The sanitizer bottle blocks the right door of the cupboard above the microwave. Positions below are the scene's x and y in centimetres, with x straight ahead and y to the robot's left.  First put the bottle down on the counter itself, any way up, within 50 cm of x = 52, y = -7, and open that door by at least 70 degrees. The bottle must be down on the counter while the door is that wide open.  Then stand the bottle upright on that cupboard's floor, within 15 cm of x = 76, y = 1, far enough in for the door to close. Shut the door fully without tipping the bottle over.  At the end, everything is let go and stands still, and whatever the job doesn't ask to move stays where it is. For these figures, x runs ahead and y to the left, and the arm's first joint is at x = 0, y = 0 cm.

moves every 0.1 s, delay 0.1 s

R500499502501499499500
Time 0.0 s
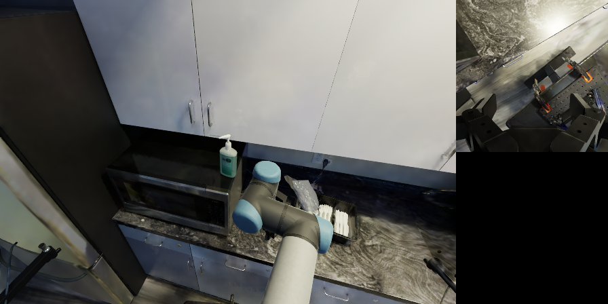C538 R527672351499600499570500428085

R501498509503497498500
R502495519506495495500
R502493529510492492500
R500488537513490490500
R497484543516488488500
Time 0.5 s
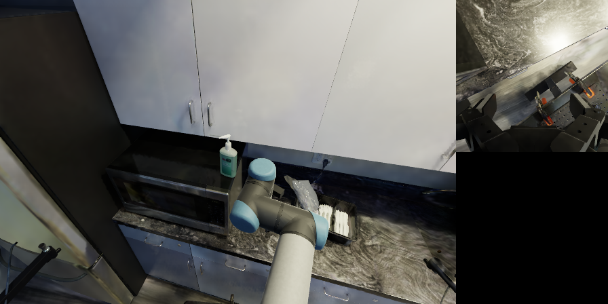C538 R528669359506599509575501434085

R492479547518487487500
R487474550520486486500
R481470550521486487500
R476466548522486487500
R471462544522486488500
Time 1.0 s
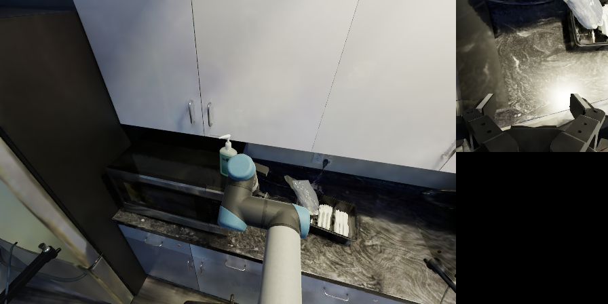C538 R523656381522588543587502451085

R467460538522487488500
R464460531522488490500
R464460524522490491500
R465463518520491493500
R468468512517492494500
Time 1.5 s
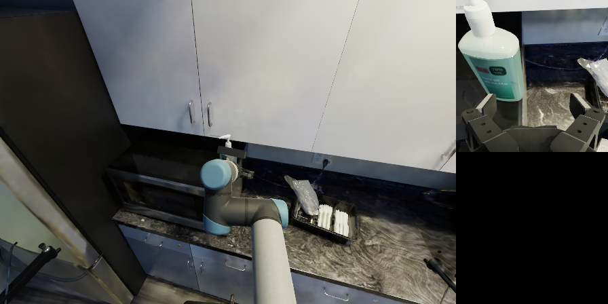C538 R508636397524562575595501469085

R473475508513494496500
R480483504510495497500
R488491502506497499500
R495498500
R498503500
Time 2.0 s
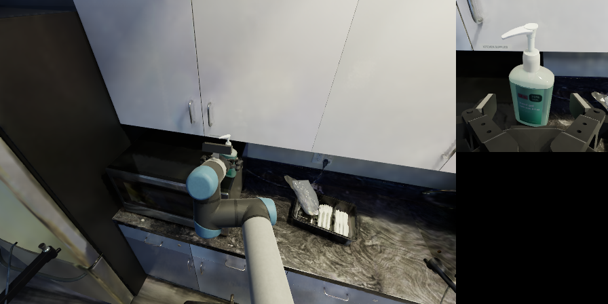C538 R498625400520545587597500477085

R499504500
R499504500
R500504500
R500504500
R500503500
hold
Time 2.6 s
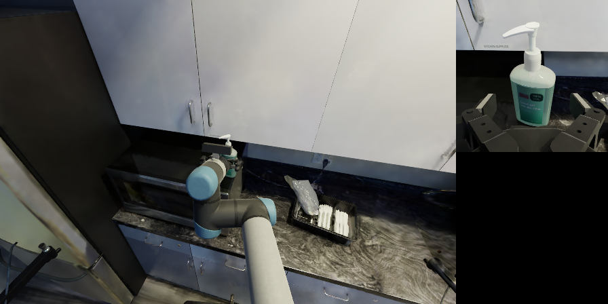C538 R498626400520545587597500478085

hold
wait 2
R500504504500504499500
R501508509500507499500
R501511512501509499500
R501510511501508500500
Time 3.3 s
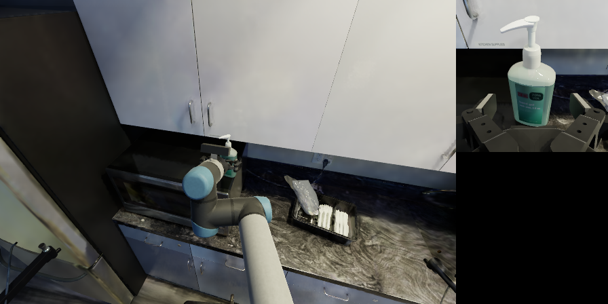C538 R498628402525545586596499472085

R500509511502509500500
R501509511502510500500
R501509512502511500500
R501506509501509500500
R501505509501506500500
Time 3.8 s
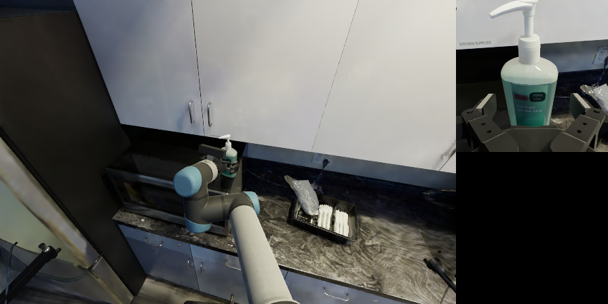C538 R499634407538544582591500458085

R501505509501503500500
R502506510
R501505510501502500500
R502504509
R501502506
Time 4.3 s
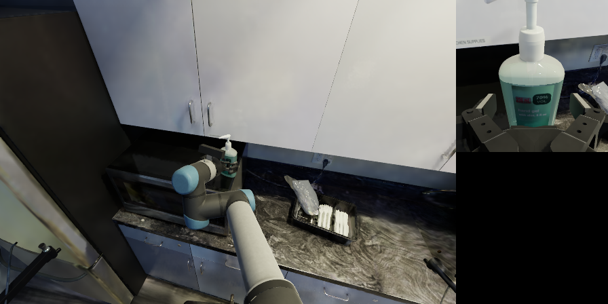C538 R500637411542543580589500453085

R502500505
R503500506
R504501507
R503501507
R503501506
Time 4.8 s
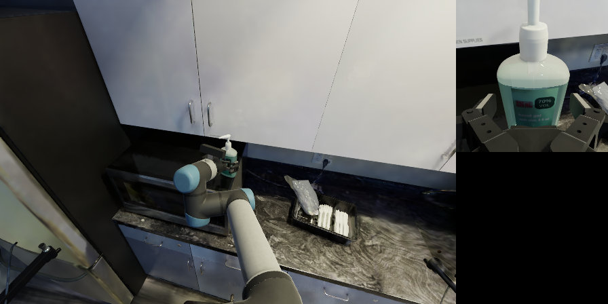C538 R501639413543543580588500453085

R503500506
R503500505
R503500505
R503500504
R502499504
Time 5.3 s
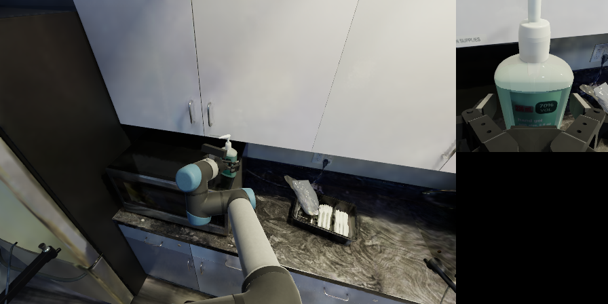C538 R502640416543543580588500453085

R502499503
R502499503
R502499503
R502499503
R502499503
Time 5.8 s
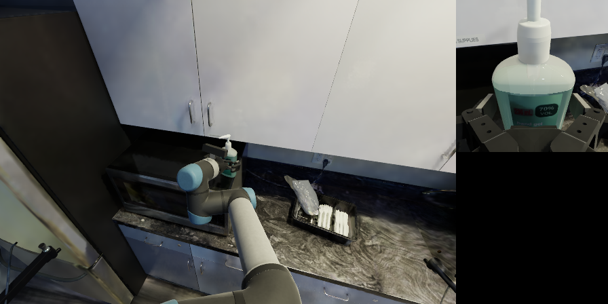C538 R502640417543543580588500453085

R502499503
R502499503
R502498503
R502498503
R502499504
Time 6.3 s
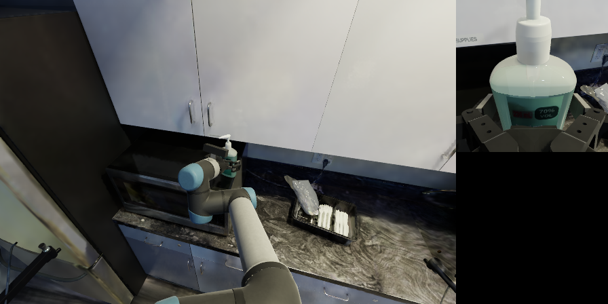C538 R503641417543543580588500453085

R502499504
R502499503
R501498502
R501498502
R501498501
R500498501
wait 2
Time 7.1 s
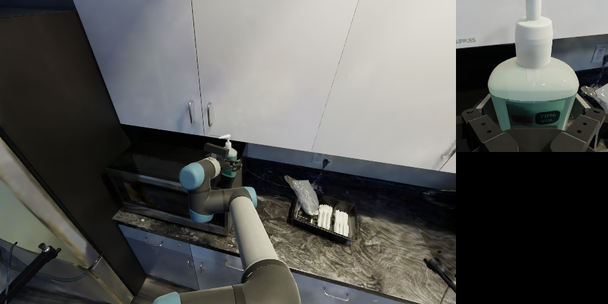C538 R503641419543543580588500453085

hold
hold
R500499500500500500460
R500500500500501500460
R500500500500501500460
R500500500500500500460
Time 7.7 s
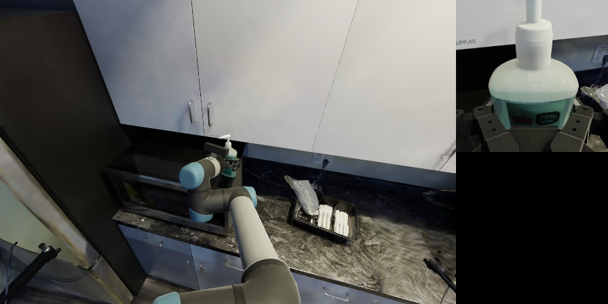C538 R503641419543542580588500452067

R500501500500499500460
R500501500500500500460
R500501499500501500460
hold
hold
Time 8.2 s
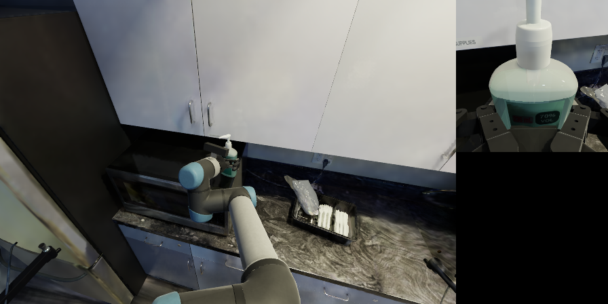C538 R503641419543542580588500452065

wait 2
R500494500
R500488500
R500483500
R500482500
R500480500
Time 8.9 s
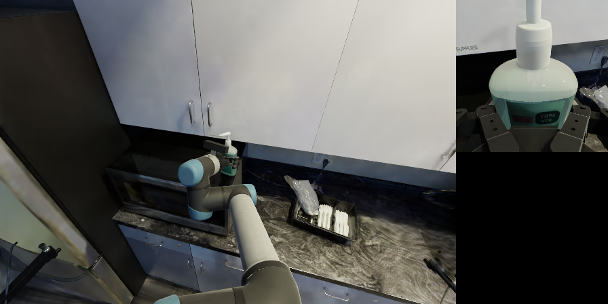C538 R503638419543543579588500452065

R500479500
R500479499
R500484499
R500490499
R500494500
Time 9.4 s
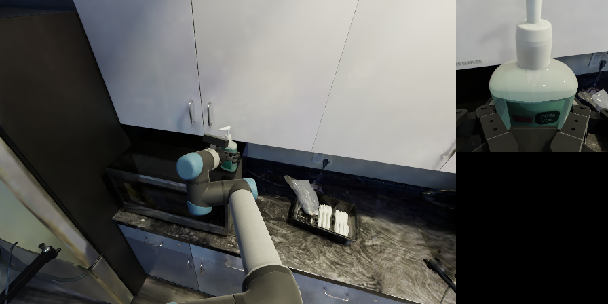C538 R503632419543543579588499452065

R500494500
R500494500
R500496499
R500498499
hold
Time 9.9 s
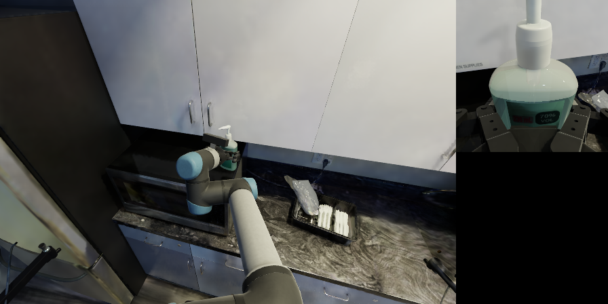C538 R503630419543543579588500452065

hold
hold
R510498493
R533494475500501500490
R558492450499503500490
R571495430499505500490
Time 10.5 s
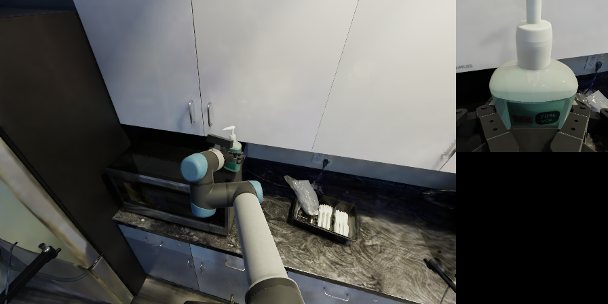C538 R510629413544542579587500452065

R566501423500506500490
R551507431500505500490
R531509453500503500490
R514507478
R504504495
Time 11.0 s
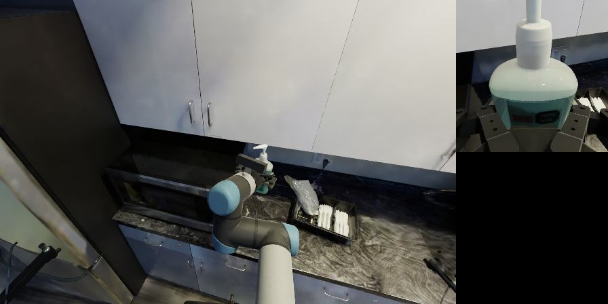C538 R533629384549542576584500446065

R500502500
R500503501
R500503501
R501502501
hold
hold
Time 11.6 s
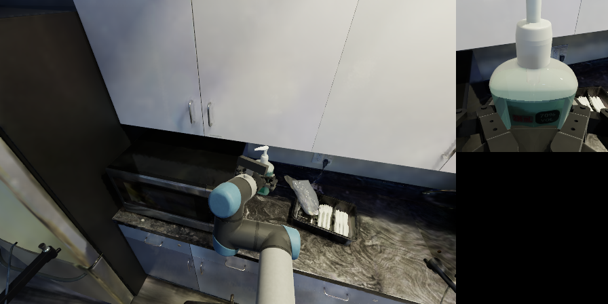C538 R534630384549542576584500446065

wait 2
R501504502
R503514507500502500490
R507528515499504501490
R510544521499507501490
R512558524499508502490
R512570523499510502490
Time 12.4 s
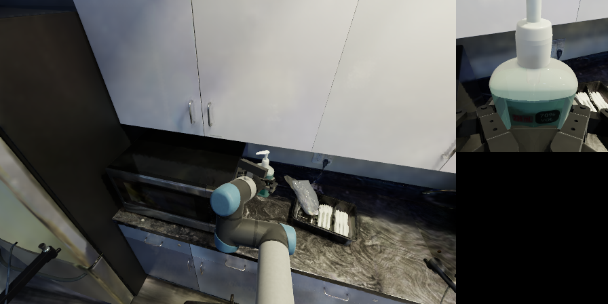C538 R537641389553544573580501441065

R512579519499511502490
R511586512499512501490
R509589503499512500490
R506589493499512500490
R504585484499512500490
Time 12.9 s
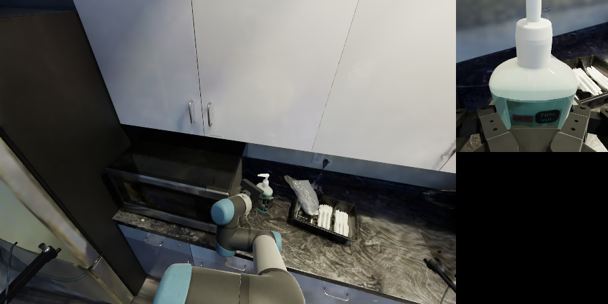C538 R542678395565545561568501427065

R503579476500511499490
R503570470500510499490
R502560467501509498490
R501548467501509498490
R500538470501507498490
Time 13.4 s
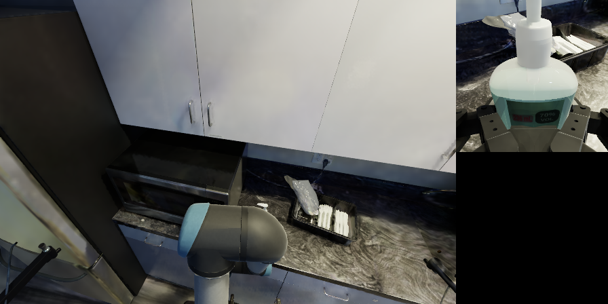C538 R543711384575544550555500417065

R500527476500505499490
R500516485
R500506493
R500501498
hold
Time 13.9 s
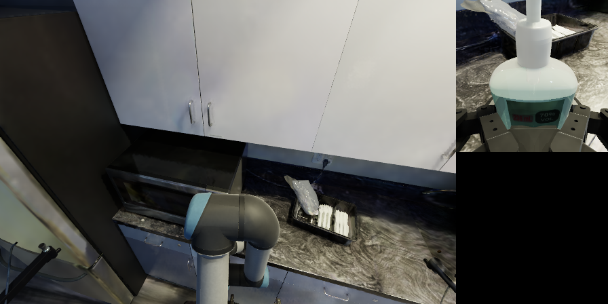C538 R543720376578543545550500414065

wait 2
R500503499
R500505499
R500507500
R500506500
R500505500
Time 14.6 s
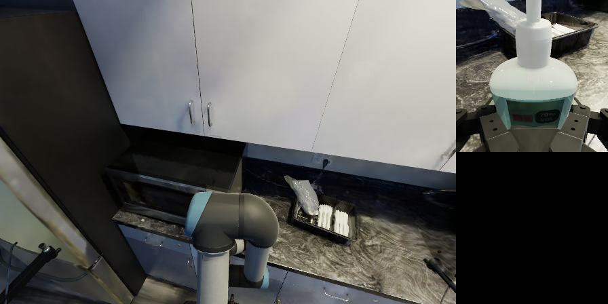C538 R543722375578543545550500414065

R500504500
R500503500
R500503500
R500503501
R500504501
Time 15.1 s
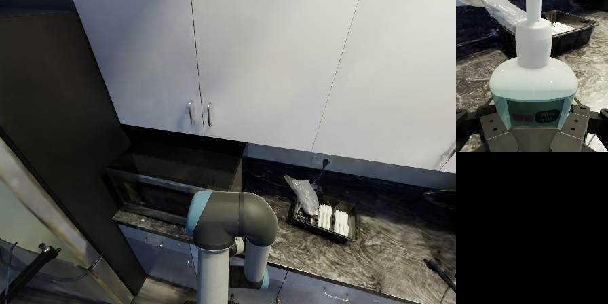C538 R543724375578543545550500414065

R500503501
R500503500
R500503500
R500503500
R500503501
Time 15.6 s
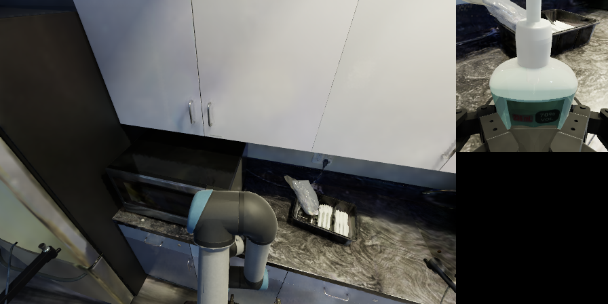C538 R543725375578543545550500414065

R500503501
R500503501
R500503500
R500502501
R500502501
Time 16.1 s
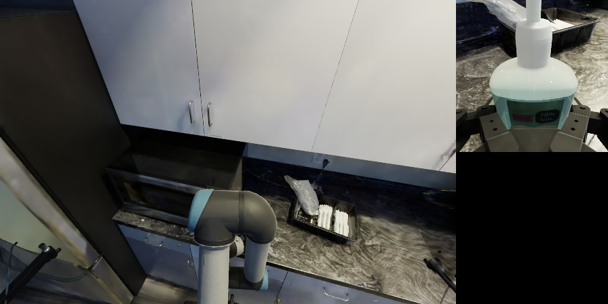C538 R543726375578543545550500414065

hold
hold
hold
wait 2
R500500500500501500521
R500500500500501500521
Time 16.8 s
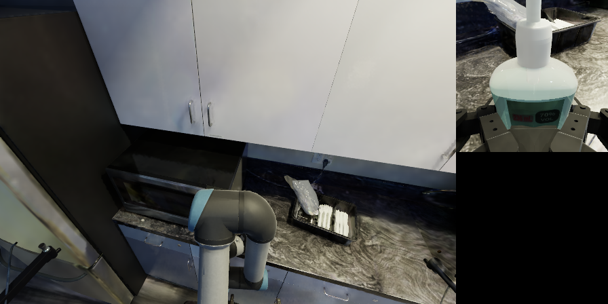C538 R543727376578543545550500414065

R500500500500500500521
R500500500501500500515
hold
hold
hold
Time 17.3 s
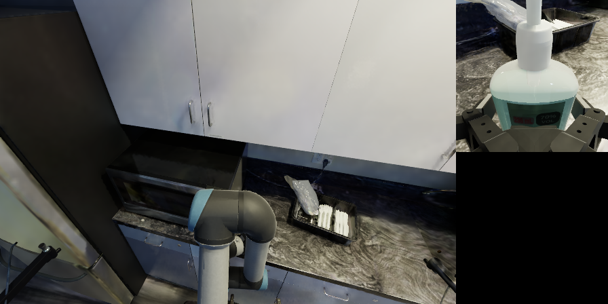C538 R543727376579542545550500413085

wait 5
R496495498
R493491496
R490488494
R490488494
R490488494
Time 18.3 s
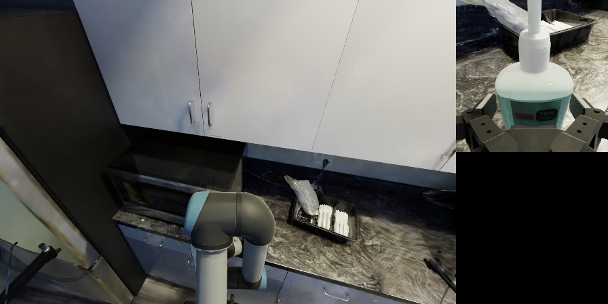C538 R541724374579543545550500413085

R491487494
R491487494
R490487494
R490488494
R490487494
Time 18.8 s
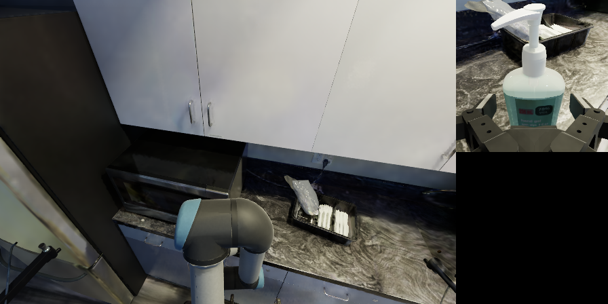C538 R536718372579543545550500413085

R490487494
R490487494
R491488493
R491487493
R494492496
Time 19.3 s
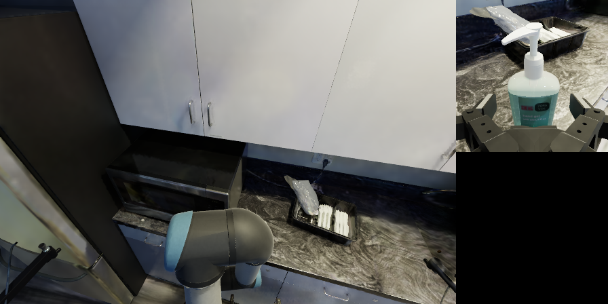C538 R532713369579543545550500413085

R497496498
hold
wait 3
R500492501500499499500
R500474505502499496500
R499447509504498493500
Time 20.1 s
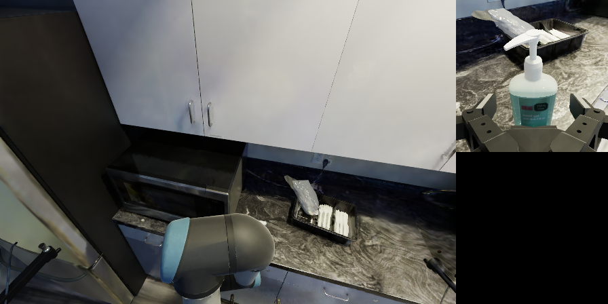C538 R531710369579542545550500413085

R498420509506498489500
R498398503507498487500
R499384492508499486500
R501378479508501487500
R503380467507502488500
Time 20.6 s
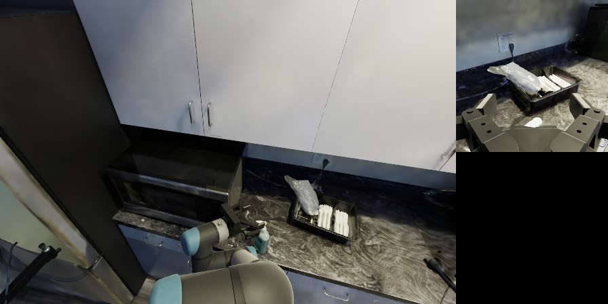C538 R530669369584522550552499415085

R506390457506504490500
R507407453506504493500
R507429458505504495500
R505456472503502497500
R502481487
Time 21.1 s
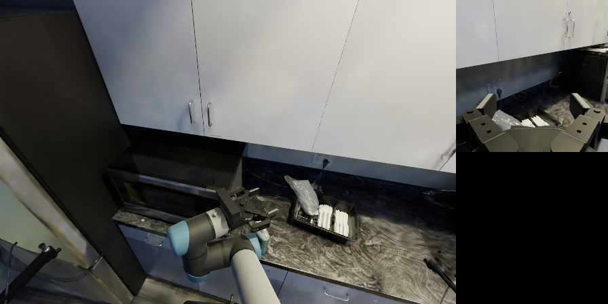C538 R533626350588506547547500412085

R500495497
hold
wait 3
R499498503
R495492512
R490483525
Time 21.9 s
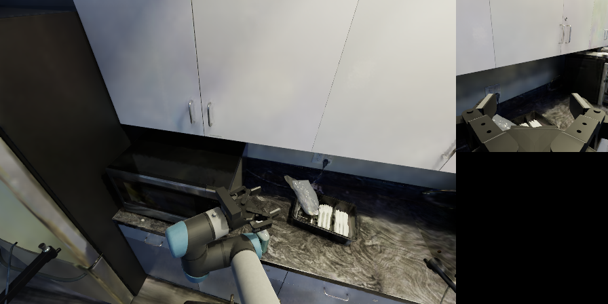C538 R533622349588505547547500412085

R484475538500499499500
R479470549
R473467558501498498500
R467466566
R461469571501498498500
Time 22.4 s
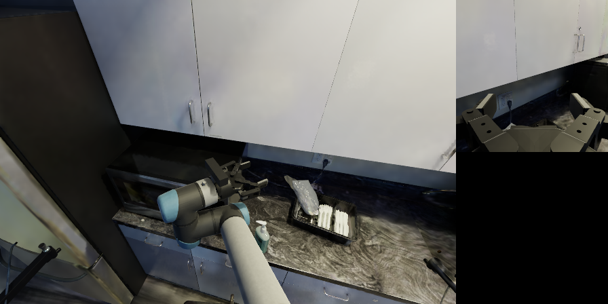C538 R524610370588504548548500412085

R457473573
R453478573500498499500
R450484571
R449490568500498499500
R449497562
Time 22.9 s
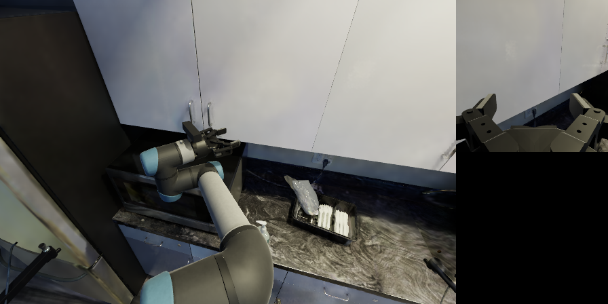C538 R504599403586502550550500414085

R451502555501498499500
R455507547
R460509539
R467510530
R475509521500499499500
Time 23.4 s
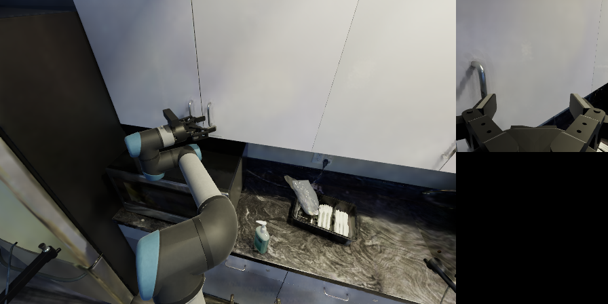C538 R483600426585501552552500415085

R485506513
R493504506
R497502502
R499502501
R499502501
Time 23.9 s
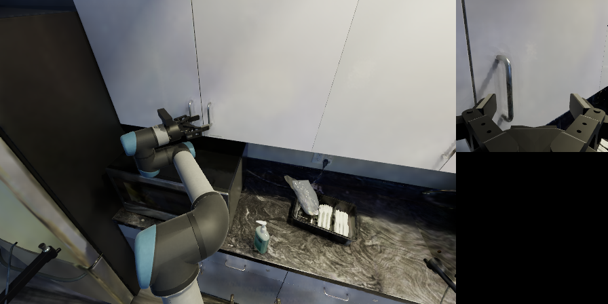C538 R478601430585500553553500415085

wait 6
R505500503
R509499505
R511499506
R510498505
R510498504
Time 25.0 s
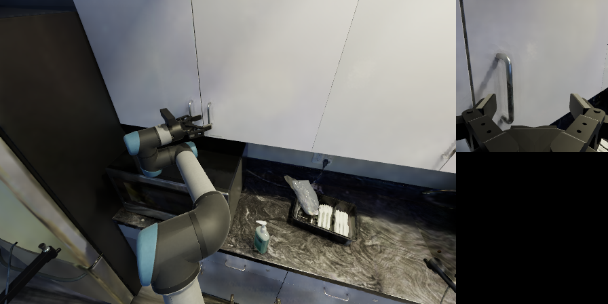C538 R480602432585500553553500415085

R510497503
R509497502
R508496502
R508497502
R508496502
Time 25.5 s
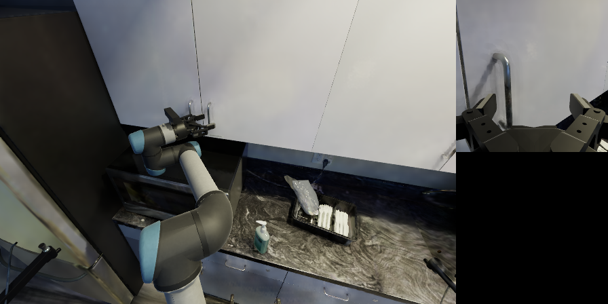C538 R484602434585500553553499415085

R507496501
R506496501
R506496501
R506496501
R506496500
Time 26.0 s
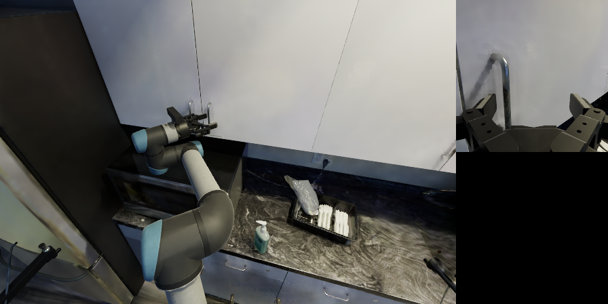C538 R486602436585500553553499415085

R505496499
R504496499
R504496499
R505497500
R505497500
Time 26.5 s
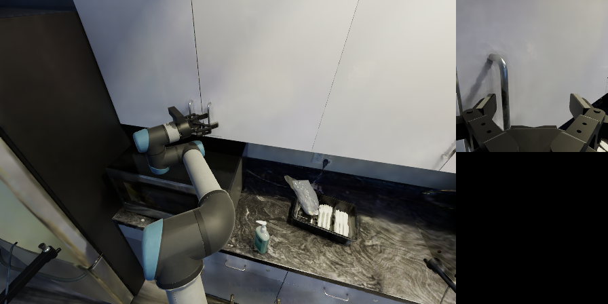C538 R487602436585500553553499415085

R505497500
R505496499
R505496499
R505496499
R505497500
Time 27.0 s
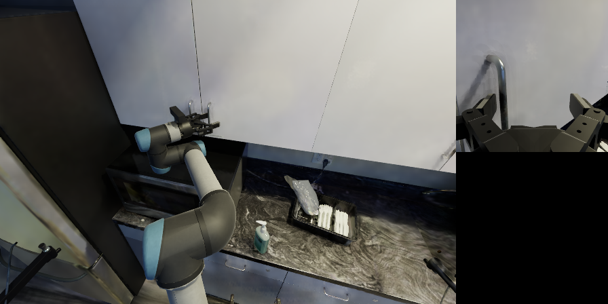C538 R488602437585500553553499415085

R505497500
R504497499
R503497499
R503497498
R502497498
R502497498
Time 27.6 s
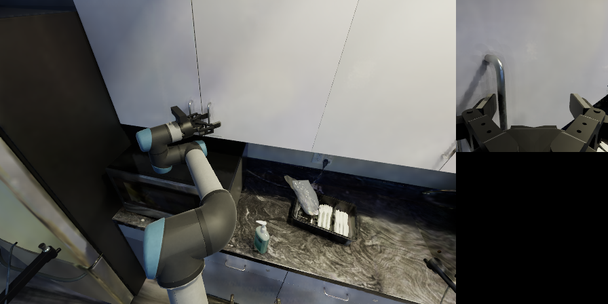C538 R489602437585500553553499415085

R501497499
R501498500
hold
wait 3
R501499494
R501500488500499500500
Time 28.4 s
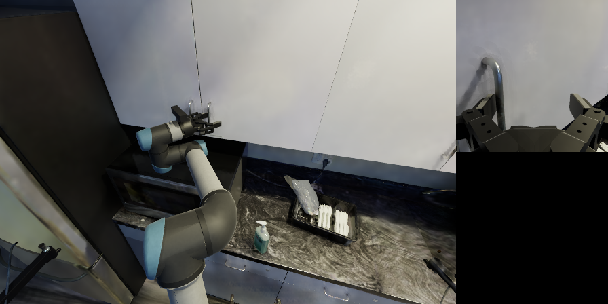C538 R489601437585500553553500415085

R500500484
R499500483500498500500
R498500484
R498500483500498500500
R498501484500498500500
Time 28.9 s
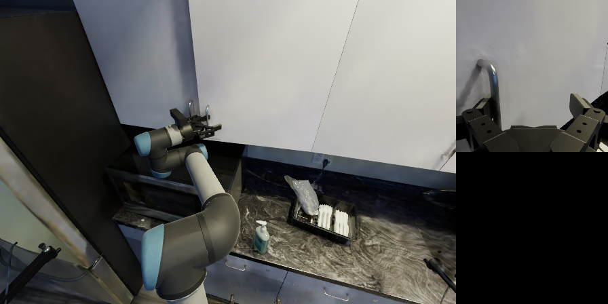C538 R489601430584500554554500416085

R498501483
R497501483500498500500
R497501484
R498501484500498500500
R499501484
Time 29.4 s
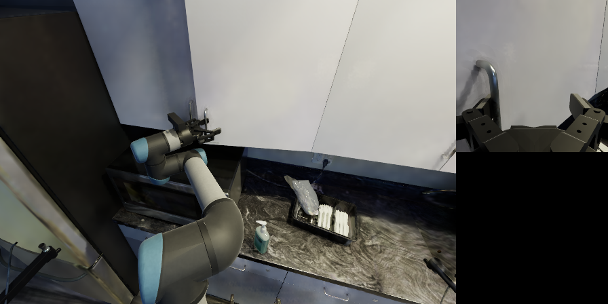C538 R489601423582500557557500418085

R499501483500498500500
R499501483500498500500
R499501483
R499501483499498500500
R499501483
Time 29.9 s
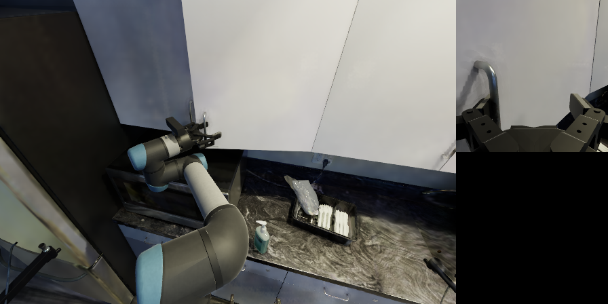C538 R489601415581500559559500419085

R499501484500498500500
R500502484500498500500
R500502484
R501502483499498500500
R501501484500498500500
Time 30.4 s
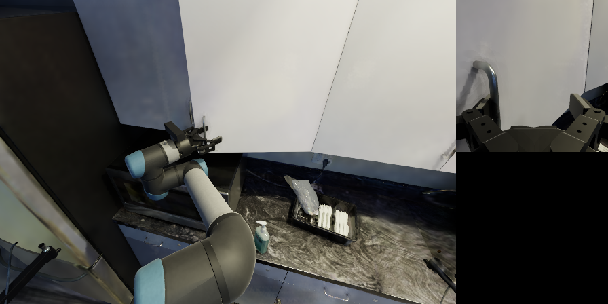C538 R489601408579500561561500421085

R501501484
R500501484500498500500
R500502483
R501502484499498500500
R502502484500498499500
